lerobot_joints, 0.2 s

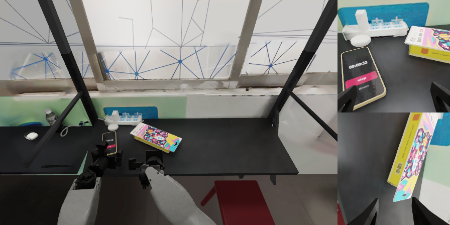R joints -14 2 42 91 94 -40 57, 599 123 109, 77 2 -64, 64 2 77, 41. L joints -1 14 6 -91 9 19 15, 660 339 81, 94 -14 -31, -15 -99 0, 90. Torso joints -310. Base. Camera 155 59 747, 76 1 -64, 0 -100 -1
{"right_j1.pos": -14.1, "right_j2.pos": 2.1, "right_j3.pos": 42.2, "right_j4.pos": 91.1, "right_j5.pos": 94.1, "right_j6.pos": -40.4, "right_j7.pos": 57.2, "right_grip.pos": 45, "left_j1.pos": -1.3, "left_j2.pos": 14.2, "left_j3.pos": 6.3, "left_j4.pos": -91.1, "left_j5.pos": 9.4, "left_j6.pos": 18.6, "left_j7.pos": 15.3, "left_grip.pos": 99, "t1.pos": -310.0, "forward.pos": 0.0, "left.pos": 0.0, "turn_left.pos": 0.0}

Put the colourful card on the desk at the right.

{"right_j1.pos": -14.1, "right_j2.pos": 2.1, "right_j3.pos": 42.2, "right_j4.pos": 91.1, "right_j5.pos": 94.1, "right_j6.pos": -40.4, "right_j7.pos": 57.2, "right_grip.pos": 45, "left_j1.pos": -1.3, "left_j2.pos": 14.2, "left_j3.pos": 6.3, "left_j4.pos": -91.1, "left_j5.pos": 9.4, "left_j6.pos": 18.6, "left_j7.pos": 15.3, "left_grip.pos": 99, "t1.pos": -310.0, "forward.pos": 9.4, "left.pos": 0.5, "turn_left.pos": 0.1}
